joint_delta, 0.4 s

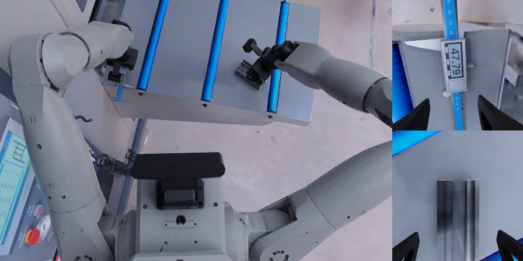R joints 44 -132 -21 106 -95 -30 16, 587 -271 72, 25 30 -92, 77 -64 0, 81. L joints -48 173 9 -92 -15 -43 8, 622 217 50, 0 13 -99, 22 97 12, 51. Camera 14 -23 1170, 30 -2 -95, -3 -100 1

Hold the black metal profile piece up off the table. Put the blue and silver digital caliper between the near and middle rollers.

R527469523488480542488501 L477508469513528510465501
